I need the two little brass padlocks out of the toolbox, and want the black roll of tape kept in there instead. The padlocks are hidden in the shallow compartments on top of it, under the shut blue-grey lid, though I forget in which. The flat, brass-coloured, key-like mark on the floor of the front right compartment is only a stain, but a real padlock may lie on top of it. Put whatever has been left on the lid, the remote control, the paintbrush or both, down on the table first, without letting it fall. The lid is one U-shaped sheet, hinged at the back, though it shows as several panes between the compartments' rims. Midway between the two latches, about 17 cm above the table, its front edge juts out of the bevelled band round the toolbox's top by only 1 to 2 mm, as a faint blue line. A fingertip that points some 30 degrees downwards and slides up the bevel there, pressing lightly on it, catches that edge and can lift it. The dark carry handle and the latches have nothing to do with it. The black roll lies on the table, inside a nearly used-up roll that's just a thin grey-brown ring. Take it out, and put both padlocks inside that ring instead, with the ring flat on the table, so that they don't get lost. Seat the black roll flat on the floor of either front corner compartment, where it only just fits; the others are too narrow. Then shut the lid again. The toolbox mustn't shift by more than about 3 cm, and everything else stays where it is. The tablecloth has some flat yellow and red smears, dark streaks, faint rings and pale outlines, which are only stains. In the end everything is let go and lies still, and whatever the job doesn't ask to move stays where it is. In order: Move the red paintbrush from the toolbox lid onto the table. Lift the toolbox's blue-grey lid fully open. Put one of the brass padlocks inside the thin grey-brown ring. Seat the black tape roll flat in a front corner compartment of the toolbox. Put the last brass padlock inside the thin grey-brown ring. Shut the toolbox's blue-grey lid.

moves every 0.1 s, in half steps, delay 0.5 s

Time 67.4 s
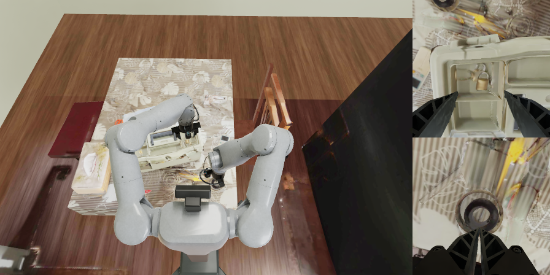C559 R516801363500600500475500597000e555671349 L476766410500600500403501475044e431673352

L498524498
L498526500
L498530498
L500522498
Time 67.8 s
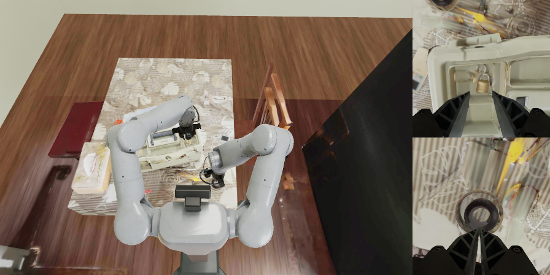C559 R516801363500600500475500597000e555671349 L476770409500600500403500476030e432674353

L500512498500500502470
L500504500500500500470
L498502500500500500480
L498502500500500500481
